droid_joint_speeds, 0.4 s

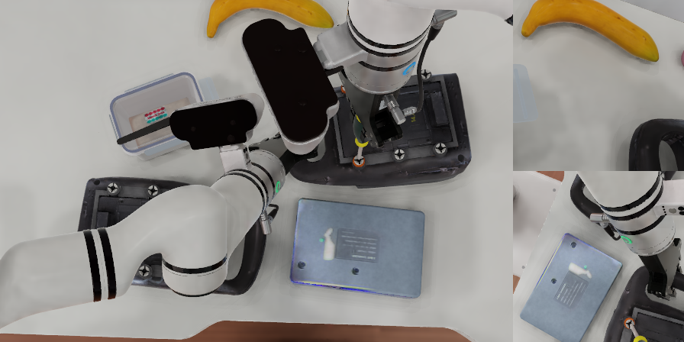R joints 84 97 -121 -61 -106 -100 124, 353 -60 222, -1 -3 -100, 91 41 -2, 19. L joints -43 -111 153 77 -3 -49 255, 398 14 43, 58 -26 -77, 2 -94 34, 34. Camera 139 9 800, 27 7 -96, 2 -100 -7

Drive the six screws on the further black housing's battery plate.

[-0.11, 0.02, 0.08, -0.11, -0.10, -0.01, 1.28, 1.00, 0.00, 0.00, 0.00, 0.00, 0.00, 0.00, 0.00, 1.00]
